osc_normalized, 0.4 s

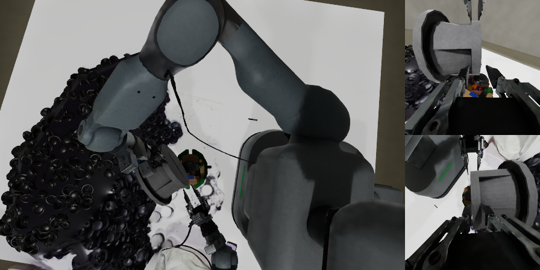R 389 -44 434, -40 22 -89, 74 65 -18, 21. L 284 49 347, 62 -77 -18, -75 -64 17, 38. Camera 246 -89 1187, 2 -12 -99, -99 -16 0

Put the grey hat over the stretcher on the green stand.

[0.000, 0.000, 0.000, 0.000, 0.000, 0.000, 1.00, 0.037, -0.039, -0.015, 0.000, 0.000, 0.000, 0.26]
